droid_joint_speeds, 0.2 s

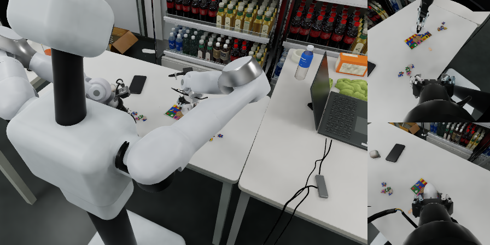R joints 41 68 -103 86 127 -29 17, 592 -18 60, 34 25 -91, 60 -80 0, 61. L joints -39 -32 101 -127 -102 37 -27, 368 129 45, 25 -28 -93, -74 -67 0, 90. Camera -308 -466 978, 62 32 -71, 46 -89 0

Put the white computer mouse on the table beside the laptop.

[0.01, 0.00, 0.00, -0.01, 0.00, -0.01, -0.01, 0.42, 0.00, 0.00, 0.00, 0.00, 0.00, 0.00, 0.00, 0.00]
